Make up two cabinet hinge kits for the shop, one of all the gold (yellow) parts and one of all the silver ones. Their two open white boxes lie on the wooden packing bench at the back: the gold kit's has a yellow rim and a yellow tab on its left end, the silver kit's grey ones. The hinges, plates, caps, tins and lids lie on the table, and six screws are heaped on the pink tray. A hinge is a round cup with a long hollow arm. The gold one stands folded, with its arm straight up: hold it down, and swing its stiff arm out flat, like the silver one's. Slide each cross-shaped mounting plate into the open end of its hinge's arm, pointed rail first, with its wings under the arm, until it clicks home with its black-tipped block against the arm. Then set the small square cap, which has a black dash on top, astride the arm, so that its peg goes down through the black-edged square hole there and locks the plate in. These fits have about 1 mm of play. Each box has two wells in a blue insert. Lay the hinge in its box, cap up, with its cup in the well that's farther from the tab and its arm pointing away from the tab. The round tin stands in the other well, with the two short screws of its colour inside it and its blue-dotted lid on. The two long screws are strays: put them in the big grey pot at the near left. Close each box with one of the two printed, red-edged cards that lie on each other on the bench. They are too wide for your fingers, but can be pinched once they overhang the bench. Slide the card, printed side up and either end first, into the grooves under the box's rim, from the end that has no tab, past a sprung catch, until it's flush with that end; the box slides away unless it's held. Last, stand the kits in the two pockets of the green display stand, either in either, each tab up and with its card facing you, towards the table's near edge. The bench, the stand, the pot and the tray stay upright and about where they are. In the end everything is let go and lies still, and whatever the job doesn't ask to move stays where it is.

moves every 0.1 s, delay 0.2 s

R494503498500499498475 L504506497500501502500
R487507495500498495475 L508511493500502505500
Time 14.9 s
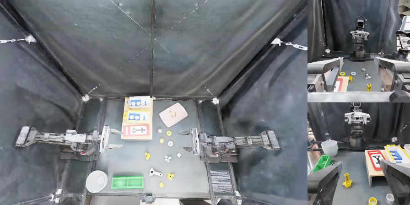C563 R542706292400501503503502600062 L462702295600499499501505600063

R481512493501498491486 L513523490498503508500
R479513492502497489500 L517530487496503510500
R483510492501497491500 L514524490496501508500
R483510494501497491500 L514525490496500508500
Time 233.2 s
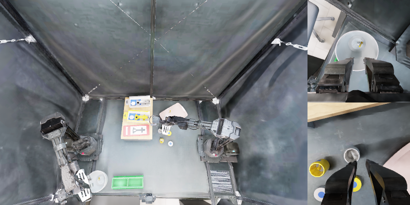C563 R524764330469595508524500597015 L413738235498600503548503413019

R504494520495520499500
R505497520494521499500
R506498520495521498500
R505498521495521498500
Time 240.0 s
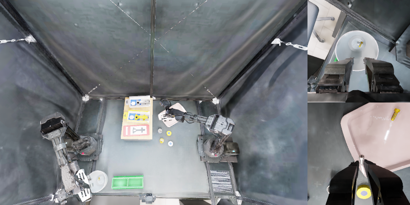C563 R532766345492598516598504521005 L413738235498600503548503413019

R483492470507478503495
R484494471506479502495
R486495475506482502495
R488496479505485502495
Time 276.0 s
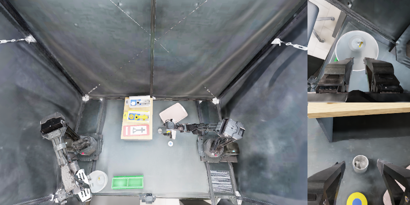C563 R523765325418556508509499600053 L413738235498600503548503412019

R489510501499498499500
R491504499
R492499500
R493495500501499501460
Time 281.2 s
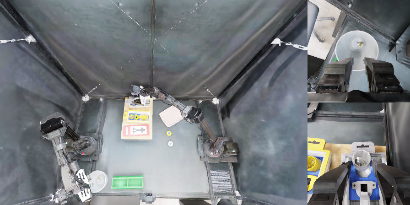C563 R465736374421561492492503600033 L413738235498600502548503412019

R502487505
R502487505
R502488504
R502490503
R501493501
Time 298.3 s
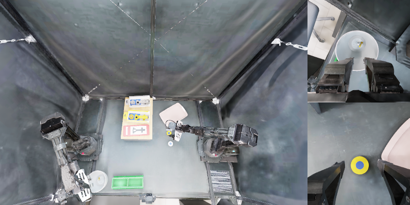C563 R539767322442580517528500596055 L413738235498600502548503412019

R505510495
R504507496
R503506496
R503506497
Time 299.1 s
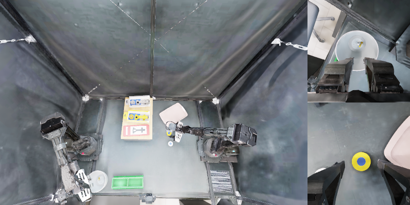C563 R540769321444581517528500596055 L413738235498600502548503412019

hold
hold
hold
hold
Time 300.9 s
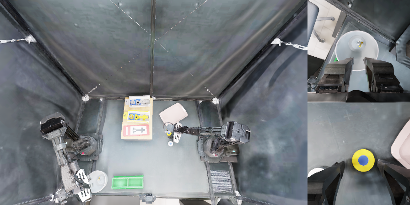C563 R540776320449585514527501596055 L413738235498600502548503412019

R498498503
R498498501
R499499500
R499499500
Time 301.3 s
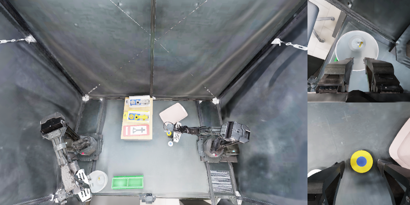C563 R540776321449585514528501596055 L413738235498600502548503412019

hold
R499499500501500500460
R499499500501500500460
R500499500500500500460
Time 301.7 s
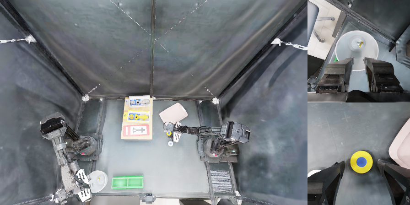C563 R540776321449585514528501596048 L413738235498600502548503412019

R500499499500500500462
R499499499500500500462
R499500499500500500462
R499491500501500502490
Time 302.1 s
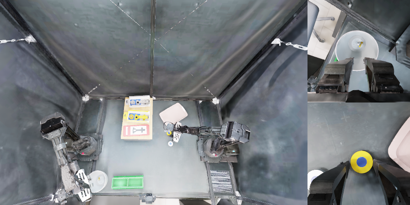C563 R540776321450585514528501596038 L413738235498600502548503412019

R499484500502500505490
R496468500502499508490
R496459500500499510490
R491451502499498510490
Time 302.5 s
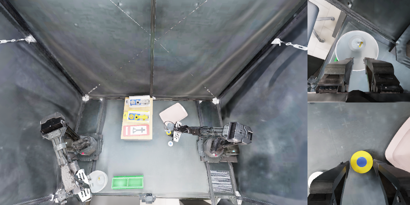C563 R538771322446582516528500596038 L413738235498600502548503412019

R486446506498497510490
R475445511498496508490
R468447514498495506490
R459454516498494503490
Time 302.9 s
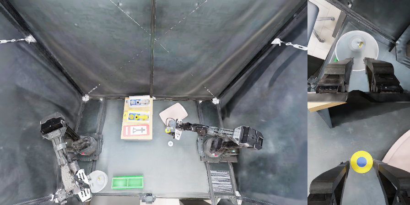C563 R534754322435575512524505597038 L413738235498600502548503412019

R454461518498494500490
R456472517498495497490
R461481516499496496490
R463485514499496496490
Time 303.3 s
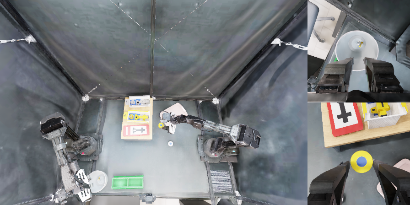C563 R519738327432573505516508598038 L413738235498600502548503412019

R475490509500497498490
R474492509500497498490
R468493510500497497490
R461492511500496496490
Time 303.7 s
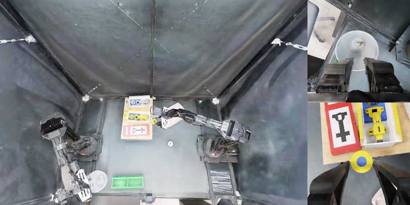C563 R508733331435576502512508599038 L413738235498600502548503412019

R473494507500497497490
R473495508501498497490
R467495510501498497490
R461497511501498496490
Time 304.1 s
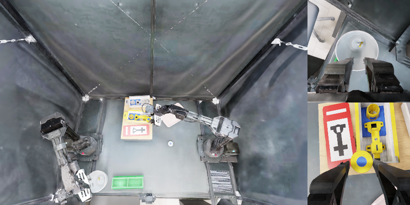C563 R497732335438578499509508599038 L413738235498600502548503412019

R473496508501498497490
R473498508502499498490
R467498511502499498490
R464499511502499497490
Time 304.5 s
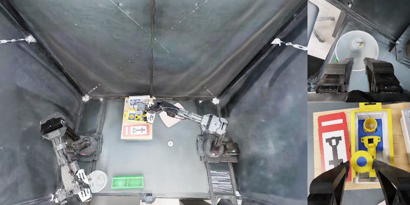C563 R486732339442581498506507600038 L413738235498600502548503412019

R474497507
R478498506503500499490
R480499506
R481499505502501500490
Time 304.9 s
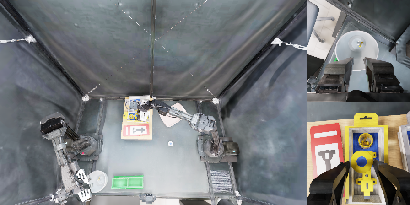C563 R476734342446584499505505600038 L413738235498600502548503412019

R485497504
R487495503502501500490
R489494503
R492493501
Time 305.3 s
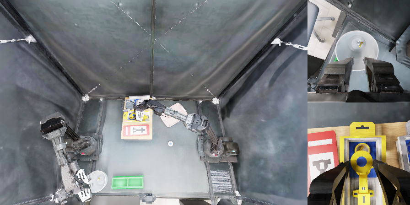C563 R470737344447585501505503600038 L413738235498600502548503412019

R494494501
R494495501501501501490
R494496501
R494496501501501500490
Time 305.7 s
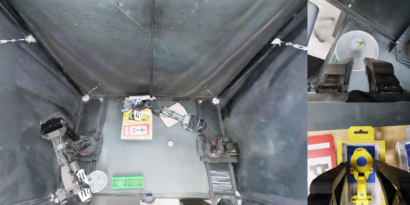C563 R468738345448585501505502600038 L413738235498600502548503412019

R495493499
R497491499
R498490499
R499490499
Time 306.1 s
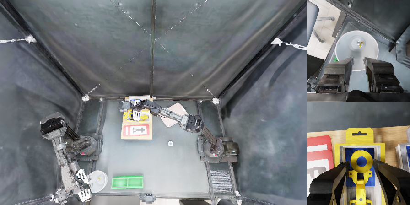C563 R466740346449586502506501600038 L413738235498600502548503412019

R499490499
R499490499
R499490500
R499491500
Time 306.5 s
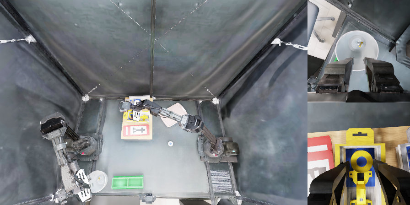C563 R466740345449586502506501600038 L413738235498600502548503412019

R500491500
R500491500
R500492500
R500496500
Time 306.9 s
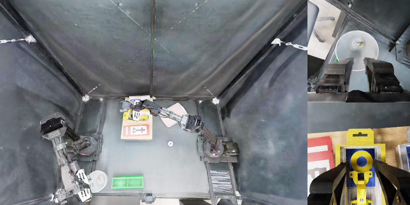C563 R466739345449586502506501600038 L413738235498600502548503412019

R500498500
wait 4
R499503500
R498505500
R498508499
R498512499
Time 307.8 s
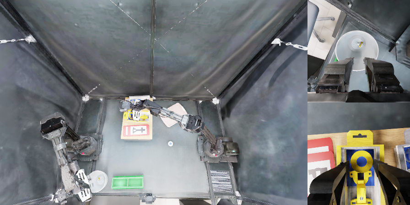C563 R466738345448585503506501600038 L413738235498600502548503412019

R498515499
R500515498
R501514498
R501514498
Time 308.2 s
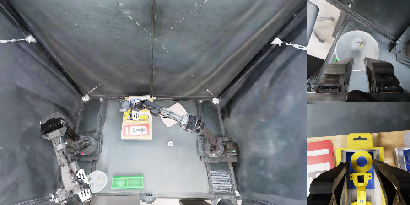C563 R464738346446584503507500600038 L413738235498600502548503412019

R501513499
R501513499
R501513499
R501513499
R501511499
R501508499
R501504499
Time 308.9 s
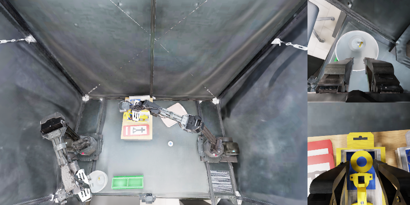C563 R464739345447585503507501600038 L413738235498600502548503412019

R500502500
R500501501
hold
R500498500
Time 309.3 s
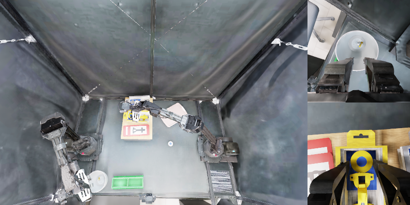C563 R465741345448585503507501600038 L413738235498600502548503412019

R500498500
R500498501
R500498501
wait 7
R499502500
R499504500
R500508500500500499490
R501509499
R502509500
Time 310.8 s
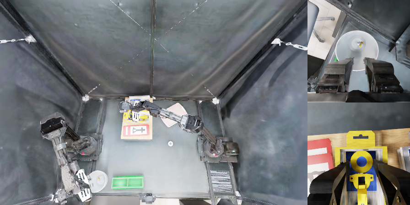C563 R464741345448585503507501600038 L413738235498600502548503412019

R502509500
R502509500
R502509500
R502509500
R501506499
R501504500
